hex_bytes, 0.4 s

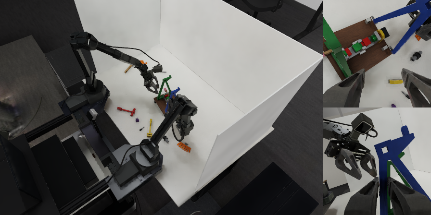R 55 1039 800, -36 -33 87, 84 28 46, 11. L -29 1035 878, 56 77 -30, -11 -29 -95, 54. Camera 1231, 0 81 58, 100 0 0

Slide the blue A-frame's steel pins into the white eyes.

80E7FC7FF7FC7F27FCFFF8008008008008008002F4
